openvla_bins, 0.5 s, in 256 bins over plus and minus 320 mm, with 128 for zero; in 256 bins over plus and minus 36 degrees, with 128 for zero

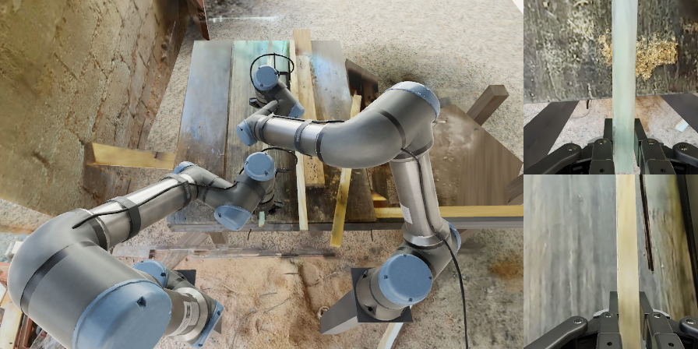R 22 -265 1274, 3 10 99, 100 4 -4, 18. L 1 134 1042, 2 50 87, 100 3 -4, 18. Camera 1043, -1 -50 -86

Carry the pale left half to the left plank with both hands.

118 127 129 128 128 127 0 119 128 129 128 127 126 0
